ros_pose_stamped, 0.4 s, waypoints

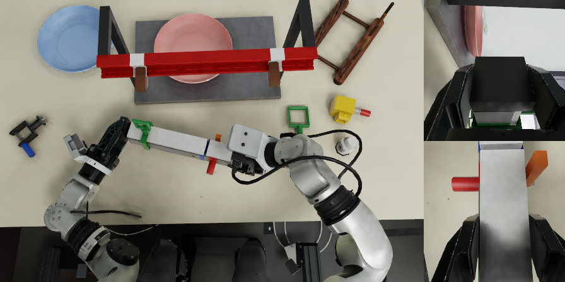R 321 -63 93, 14 65 -74, 97 -23 -2, 38. L 379 173 87, 88 -47 0, 1 2 100, 44. Camera 136 -21 830, 28 1 -96, 2 -100 0
right_pose: {position: {x: 0.3212, y: -0.0629, z: 0.0931}, orientation: {x: -0.735, y: -0.575, z: -0.276, w: 0.230}}
right_gripper: {position: 0.0378}
left_pose: {position: {x: 0.3785, y: 0.1734, z: 0.0873}, orientation: {x: 0.602, y: 0.372, z: 0.359, w: 0.609}}
left_gripper: {position: 0.0438}

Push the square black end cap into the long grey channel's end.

right_pose: {position: {x: 0.3217, y: -0.0629, z: 0.0932}, orientation: {x: -0.734, y: -0.578, z: -0.276, w: 0.225}}
right_gripper: {position: 0.0000}
left_pose: {position: {x: 0.3777, y: 0.1665, z: 0.0878}, orientation: {x: 0.601, y: 0.371, z: 0.359, w: 0.610}}
left_gripper: {position: 0.0000}
